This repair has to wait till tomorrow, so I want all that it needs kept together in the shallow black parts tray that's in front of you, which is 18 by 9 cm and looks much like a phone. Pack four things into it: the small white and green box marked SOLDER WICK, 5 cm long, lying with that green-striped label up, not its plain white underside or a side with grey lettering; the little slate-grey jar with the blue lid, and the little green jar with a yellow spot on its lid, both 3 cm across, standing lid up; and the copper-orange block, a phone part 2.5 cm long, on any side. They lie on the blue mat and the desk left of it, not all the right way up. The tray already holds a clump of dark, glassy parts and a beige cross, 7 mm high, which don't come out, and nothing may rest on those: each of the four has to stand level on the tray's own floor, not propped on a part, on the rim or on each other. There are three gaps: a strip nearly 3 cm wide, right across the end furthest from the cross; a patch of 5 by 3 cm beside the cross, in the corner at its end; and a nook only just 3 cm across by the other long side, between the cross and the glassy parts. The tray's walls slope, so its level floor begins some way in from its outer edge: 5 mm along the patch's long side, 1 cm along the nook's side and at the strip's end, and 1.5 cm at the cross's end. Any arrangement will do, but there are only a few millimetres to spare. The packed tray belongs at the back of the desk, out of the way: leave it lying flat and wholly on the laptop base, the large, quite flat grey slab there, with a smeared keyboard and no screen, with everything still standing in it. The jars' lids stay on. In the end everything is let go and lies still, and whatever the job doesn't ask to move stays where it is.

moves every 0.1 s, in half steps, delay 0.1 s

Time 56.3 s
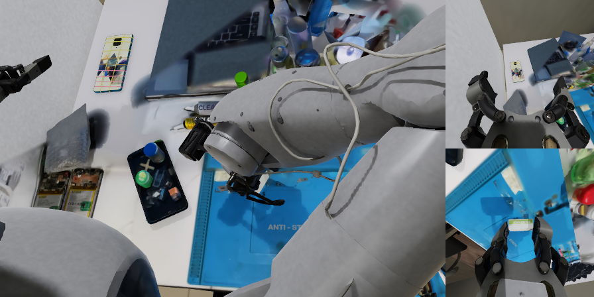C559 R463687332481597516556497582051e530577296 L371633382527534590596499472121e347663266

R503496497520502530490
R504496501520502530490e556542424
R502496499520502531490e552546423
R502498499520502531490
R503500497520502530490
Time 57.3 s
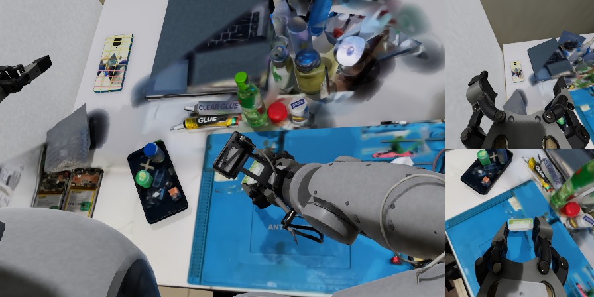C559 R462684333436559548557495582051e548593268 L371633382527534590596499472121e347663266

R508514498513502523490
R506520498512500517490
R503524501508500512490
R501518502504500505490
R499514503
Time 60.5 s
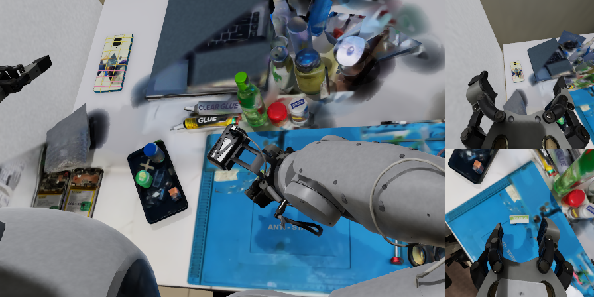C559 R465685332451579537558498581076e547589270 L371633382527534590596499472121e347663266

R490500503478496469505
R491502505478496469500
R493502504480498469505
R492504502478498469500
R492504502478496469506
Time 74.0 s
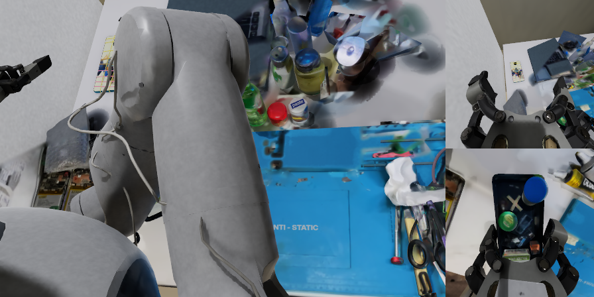C559 R410693341487584552592491537099e467579319 L371633382527534590596499472121e347663266

R516468552
R523478568504504501490
R530486577
R525492559
R525492559
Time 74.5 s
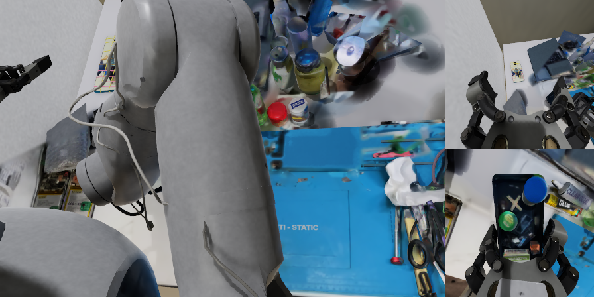C559 R414688354487584553593492536099e471574318 L371633382527534590596499472121e347663266

R527494567500502500490
R528492569e524506503
R528492571e527512506
R528498569501504502490
R526496563
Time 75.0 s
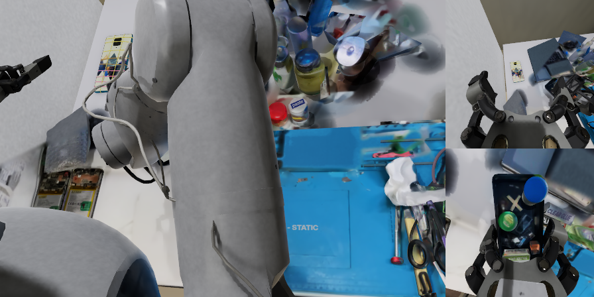C559 R419688368487584552593492536099e475574318 L371633382527534590596499472121e347663266

R530496564
R529498568502504499490
R529496566e516518505
R526496565e519522507
R525496568
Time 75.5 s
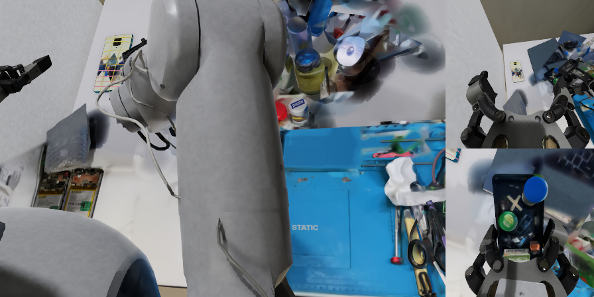C559 R426688383489584553594492534099e477577319 L371633382527534590596499472121e347663266

R524494564
R530496564502504499490
R529498568
R526494565
R526496563504502499490
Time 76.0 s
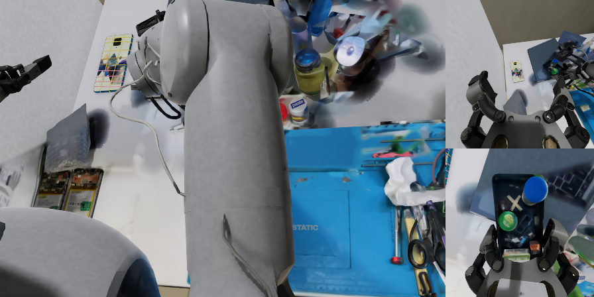C559 R432687398488584552594493532099e478582320 L371633382527534590596499472121e347663266

R525498561e504538505
R525496559502502499490e504540505
R514496538
R509496531
R509496529
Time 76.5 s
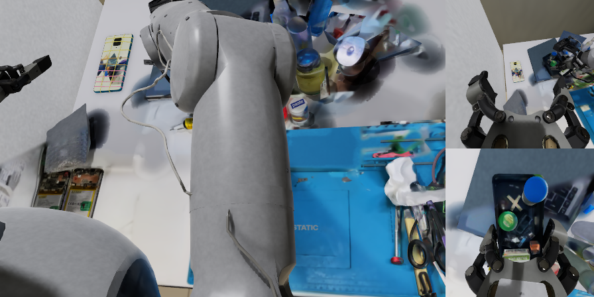C559 R437687410489584553595492531099e477589321 L371633382527534590596499472121e347663266

R510494532502502499490
R511496528
R509498522
R508498519
R507498517
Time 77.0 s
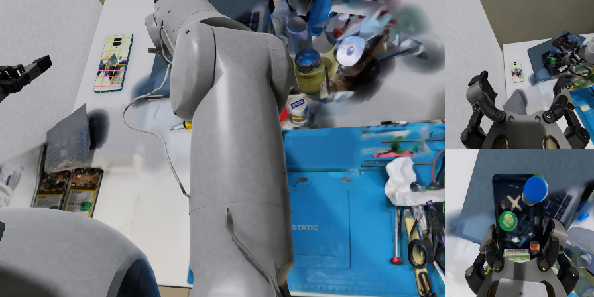C559 R438687415489584553595493530099e476593322 L371633382527534590596499472121e347663266

R507496517
R507496517
R507496515
R503498510
R502498506e506508500
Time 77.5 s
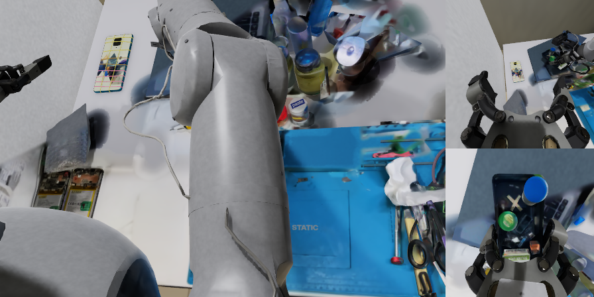C559 R439687418489584553595493530099e475596322 L371633382527534590596499472121e347663266

R503496503e508504500
R501496502
R501496504
R499494504
R501494504
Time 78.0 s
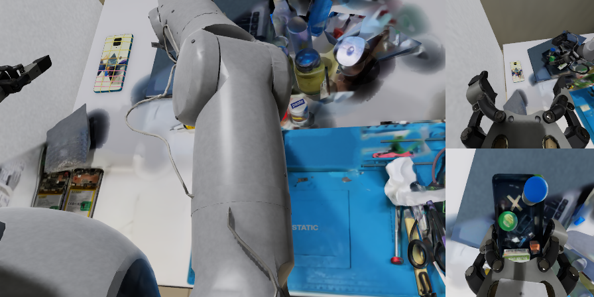C559 R440687418490584553595492530099e475597322 L371633382527534590596499472121e347663266

hold
hold
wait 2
R500514500
R500526500
R499528498
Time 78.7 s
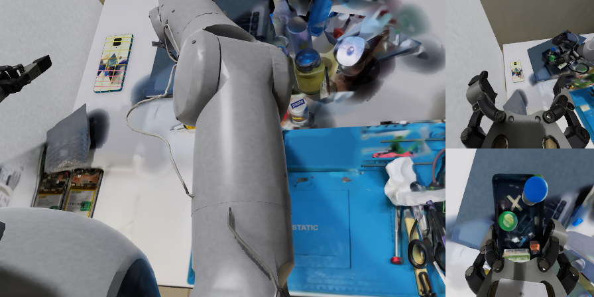C559 R440688419490584554595492530099e475597322 L371633382527534590596499472121e347663266

R499524498
R502520499
R499520498
R499518498
R499518498
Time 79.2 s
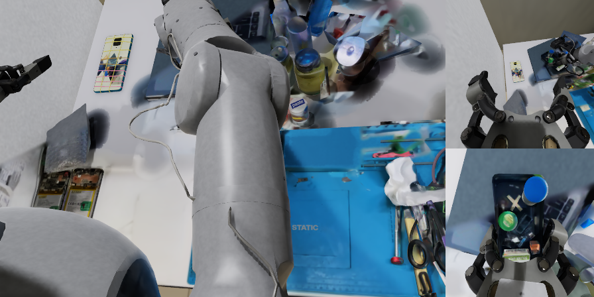C559 R440693419490584554595493530099e474602321 L371633382527534590596499472121e347663266

R501518497
R499514498
R499510498501500497520
R499506498501500497520
R499506496499500498517
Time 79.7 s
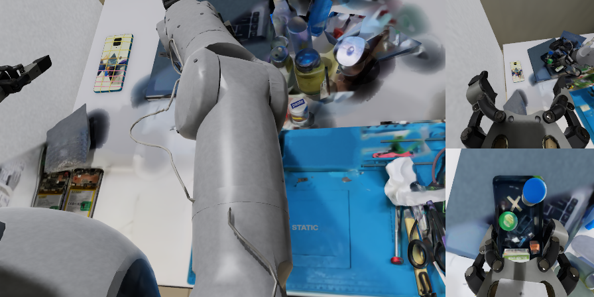C559 R440695419490583554595492530107e473604321 L371633382527534590596499472121e347663266

R501506496e506508500
R501506496e508508500
R499506496
hold
hold
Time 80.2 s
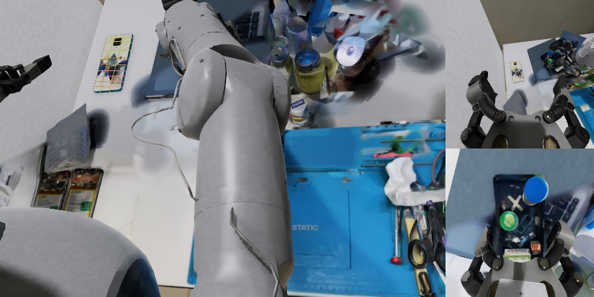C559 R440695419490583554595492530117e474604321 L371633382527534590596499472121e347663266

R501478497
R499452498
R502432493
R505428484
R507428469
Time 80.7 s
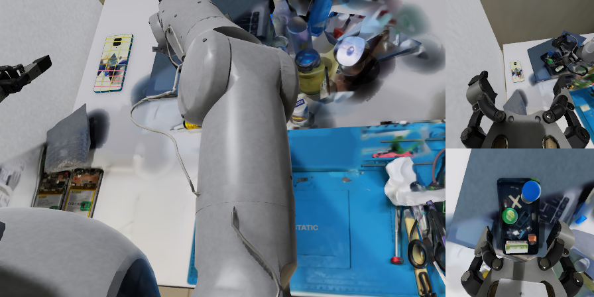C559 R440687417491584554595491530117e478596321 L371633382527534590596499472121e347663266

R507426460
R502452474e541456491
R498478494e522488497
R497496499
hold
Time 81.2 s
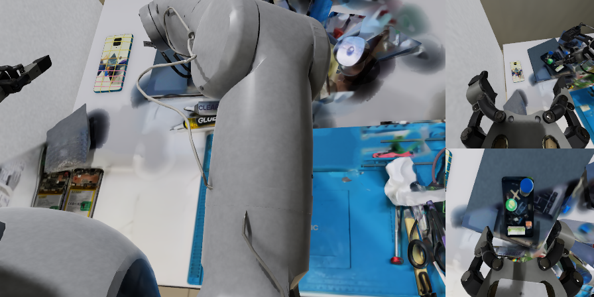C559 R442677411491584554595491530117e486584320 L371633382527534590596499472121e347663266

R496496501
R497496503
hold
hold
hold
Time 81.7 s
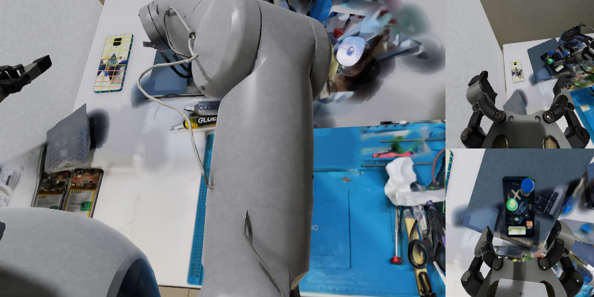C559 R441677411491584554595491530117e486585320 L371633382527534590596499472121e347663266

hold
hold
hold
hold
hold
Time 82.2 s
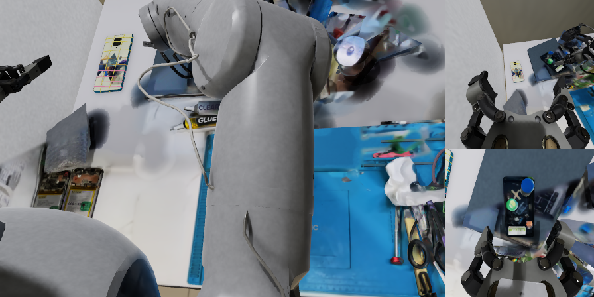C559 R441677411491584554595491530117e486585320 L371633382527534590596499472121e347663266

hold
hold
hold
hold
hold
